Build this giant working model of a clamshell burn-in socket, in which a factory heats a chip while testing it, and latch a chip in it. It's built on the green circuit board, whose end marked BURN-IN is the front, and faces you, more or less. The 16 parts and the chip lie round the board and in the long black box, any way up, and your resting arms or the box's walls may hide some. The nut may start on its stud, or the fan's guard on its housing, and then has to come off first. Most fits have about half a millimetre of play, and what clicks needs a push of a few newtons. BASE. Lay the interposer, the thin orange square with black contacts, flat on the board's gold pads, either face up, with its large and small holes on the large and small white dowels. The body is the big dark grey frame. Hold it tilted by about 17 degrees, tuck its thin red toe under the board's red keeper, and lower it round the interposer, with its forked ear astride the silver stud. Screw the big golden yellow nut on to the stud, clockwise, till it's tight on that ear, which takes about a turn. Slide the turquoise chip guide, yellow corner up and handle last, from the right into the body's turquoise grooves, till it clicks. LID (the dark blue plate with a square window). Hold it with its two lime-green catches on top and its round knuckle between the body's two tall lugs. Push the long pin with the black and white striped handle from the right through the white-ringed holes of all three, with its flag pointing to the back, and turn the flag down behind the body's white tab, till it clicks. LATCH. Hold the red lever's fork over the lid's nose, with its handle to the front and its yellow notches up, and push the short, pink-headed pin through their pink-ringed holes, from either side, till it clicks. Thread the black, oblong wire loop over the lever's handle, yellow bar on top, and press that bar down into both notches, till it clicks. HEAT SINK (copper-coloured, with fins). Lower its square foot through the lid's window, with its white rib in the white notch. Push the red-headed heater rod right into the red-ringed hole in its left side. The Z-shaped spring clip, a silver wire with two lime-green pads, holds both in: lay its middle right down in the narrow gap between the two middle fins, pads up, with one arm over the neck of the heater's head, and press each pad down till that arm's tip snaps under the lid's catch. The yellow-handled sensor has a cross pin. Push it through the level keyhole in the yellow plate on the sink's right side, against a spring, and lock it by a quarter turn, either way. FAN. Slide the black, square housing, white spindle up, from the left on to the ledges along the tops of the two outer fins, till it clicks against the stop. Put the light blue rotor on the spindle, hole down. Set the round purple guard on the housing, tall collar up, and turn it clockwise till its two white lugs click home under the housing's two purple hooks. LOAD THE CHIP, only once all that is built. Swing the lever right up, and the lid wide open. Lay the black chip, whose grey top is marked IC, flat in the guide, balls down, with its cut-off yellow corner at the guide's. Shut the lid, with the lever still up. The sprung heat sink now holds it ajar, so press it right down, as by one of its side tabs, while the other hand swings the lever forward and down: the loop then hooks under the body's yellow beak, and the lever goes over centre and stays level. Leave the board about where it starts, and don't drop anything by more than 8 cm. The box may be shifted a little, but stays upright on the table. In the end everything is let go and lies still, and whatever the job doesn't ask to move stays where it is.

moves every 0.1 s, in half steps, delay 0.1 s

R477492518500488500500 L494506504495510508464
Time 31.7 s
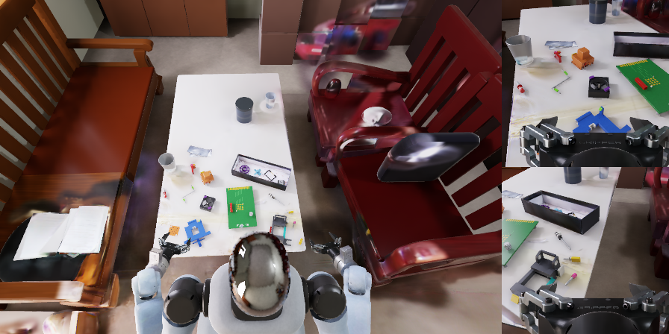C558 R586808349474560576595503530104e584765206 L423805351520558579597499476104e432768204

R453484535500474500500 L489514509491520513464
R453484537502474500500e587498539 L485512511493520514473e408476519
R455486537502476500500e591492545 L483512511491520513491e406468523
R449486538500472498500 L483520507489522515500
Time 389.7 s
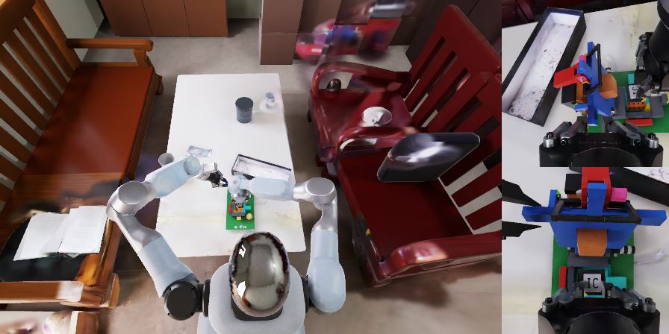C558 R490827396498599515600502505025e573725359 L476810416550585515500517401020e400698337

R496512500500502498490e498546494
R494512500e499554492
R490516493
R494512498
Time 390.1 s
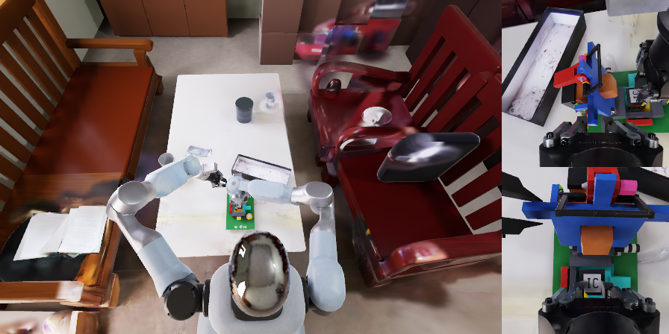C558 R489830396499599515600501504025e572732358 L476810416550585515500517401020e400698337

R498506500500502500490
Re498522496
Re500520496
hold
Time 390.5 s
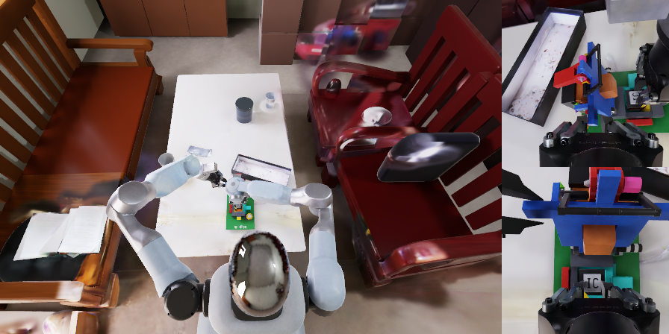C558 R489830396499599516600501503025e572734358 L476810416550585515500517401020e400698337

hold
hold
R502508500498500500490
R500512498
R500514498496502502490
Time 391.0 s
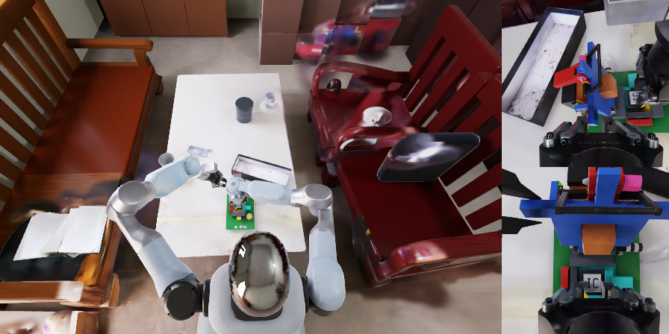C558 R489831396499599515600501503025e572736357 L476810416550585515500517401020e400698337

R498514496e500526494
R500514496496502502490e503528492
R498514494
R502510500
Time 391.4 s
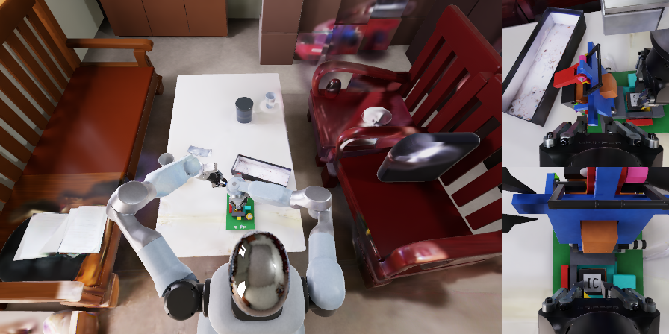C558 R489834396498599512600502502025e572739357 L476810416550585515500517401020e400698337

R500506500
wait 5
R502500500
hold
R502504500
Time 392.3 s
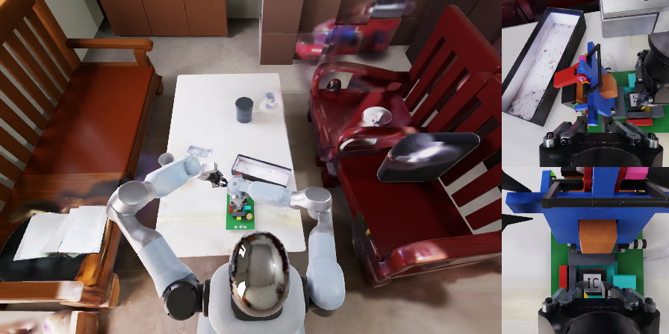C558 R489835396498599512600502501025e572740356 L476810416550585515500517401020e400698337

R500508500
R500510500
R502512498e498518494
R500510498e498518494
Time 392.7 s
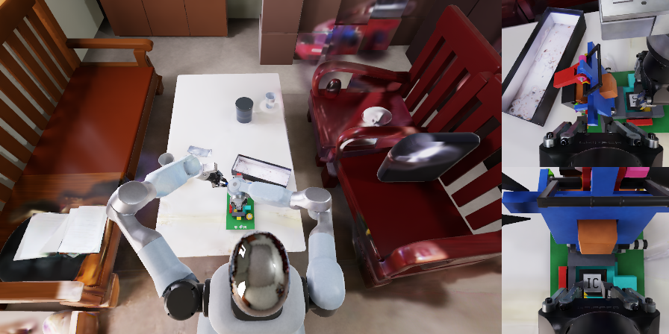C558 R489836396498599512600502502025e572741356 L476810416550585515500517401020e400698337

R500500500
hold
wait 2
R500498498498500502490
R502494498496500502490
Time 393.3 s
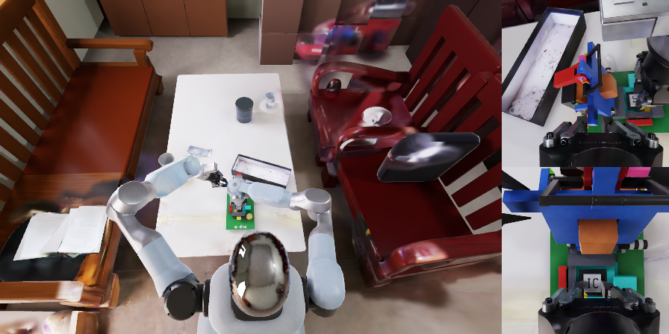C558 R489836396498599512600502502025e573742356 L476810416550585515500517401020e400698337

R502496498
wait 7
R500498500
R500496502
R500502502
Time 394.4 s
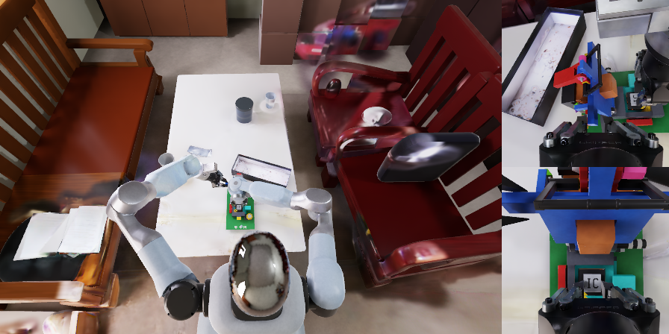C558 R490835396497599510600503502025e573742356 L476810416550585515500517401020e400698337

R500508500
R500510500
R500512498
R500514498
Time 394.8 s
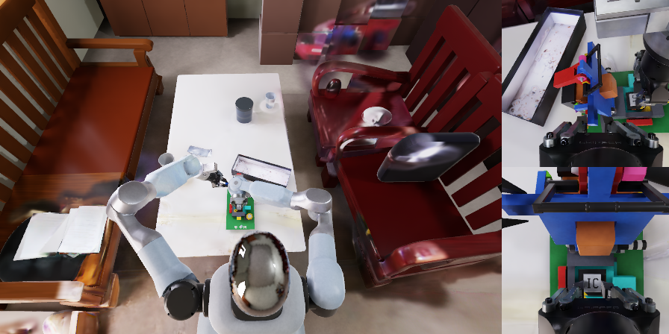C558 R490836396497599510600503501026e573742356 L476810416550585515500517401020e400698337

R502512498
R502510500
R500500500
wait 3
R500498500
R502496498
R500496498
hold
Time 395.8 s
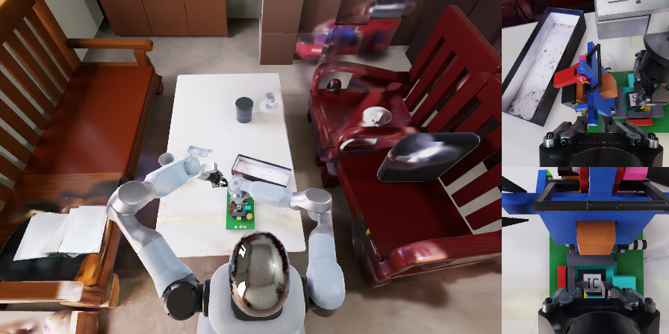C558 R490836396497599511600502502026e573742356 L476810416550585515500517401020e400698337

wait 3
R500498498498500502490
R500504498
R500508500
R500510500
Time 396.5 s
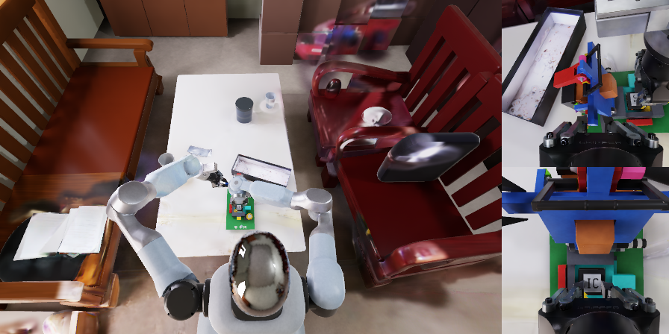C558 R490836395497599510600503502026e573742356 L476810416550585515500517401020e400698337

R500512500
R500514498
R500512498
R500510498
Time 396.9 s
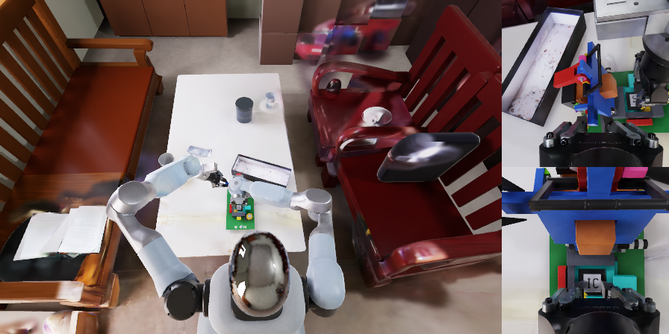C558 R490836396497599510600503502026e573742356 L476810416550585515500517401020e400698337

R500500500
hold
hold
hold
R500498500
R500496498
R500496498
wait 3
R500498502502500500490
R500496502
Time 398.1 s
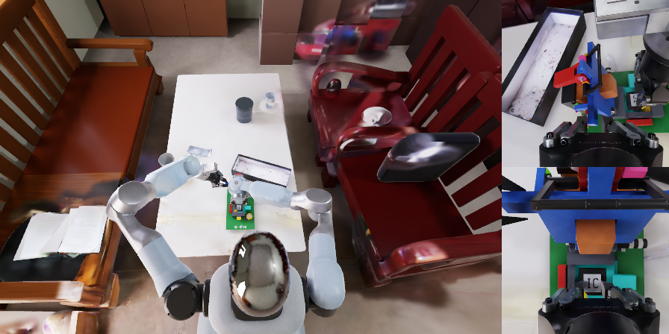C558 R490836395497599510600503502026e573742356 L476810416550585515500517401020e400698337

R500502502
R502510502
R502510500
R502512500
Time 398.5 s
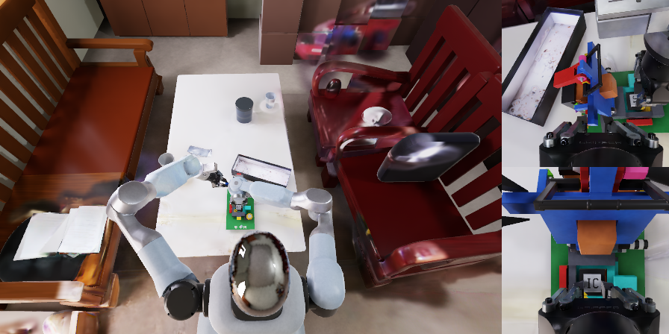C558 R489836396496599510600504502026e573742356 L476810416550585515500517401020e400698337

R502514500
R502512500
R500500500
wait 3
R500498500
R502496498
R502496500
hold
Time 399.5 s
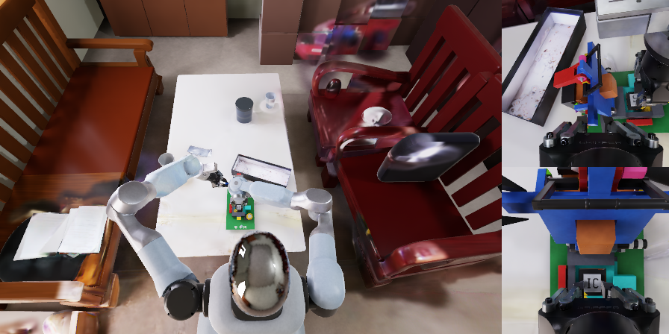C558 R490836396497599510600503502026e573742356 L476810416550585515500517401020e400698337

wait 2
R500498500
R500496498498500500490
R500502498
R500506502
R500510502
